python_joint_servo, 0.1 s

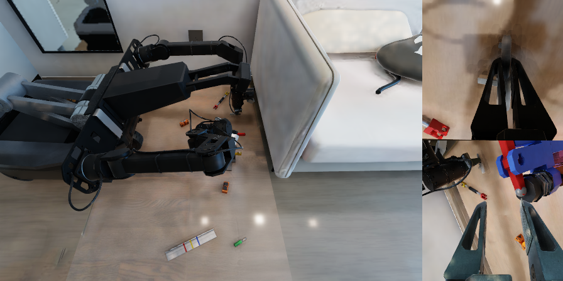R joints 59 82 -30 -65 -21 27, 314 -53 265, 41 61 -68, -31 -61 -73, 30. L joints -8 103 -86 -6 13 -13, 410 302 28, 13 10 -99, 20 -98 -7, 7. Camera 287 -663 980, -2 61 -79, 100 5 1
right.servo_j([1.024, 1.425, -0.516, -1.127, -0.358, 0.474])
right.gripper.move(0.030)
left.servo_j([-0.140, 1.796, -1.507, -0.105, 0.231, -0.229])
left.gripper.move(0.007)

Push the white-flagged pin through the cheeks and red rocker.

right.servo_j([0.831, 1.489, -0.530, -1.003, -0.073, 0.569])
right.gripper.move(0.029)
left.servo_j([-0.224, 1.718, -1.408, -0.119, 0.279, -0.355])
left.gripper.move(0.000)
